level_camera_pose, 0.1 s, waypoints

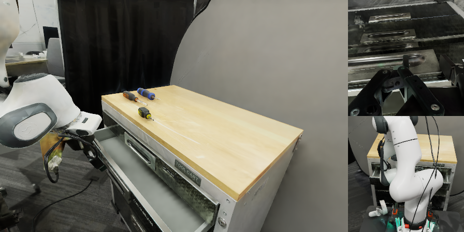R -232 420 488, 27 93 25, -60 -4 80, 51. Camera 265, 3 41 91, 100 -7 0
R442605372527593525440496580051

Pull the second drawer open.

R440605356526595519443499582051
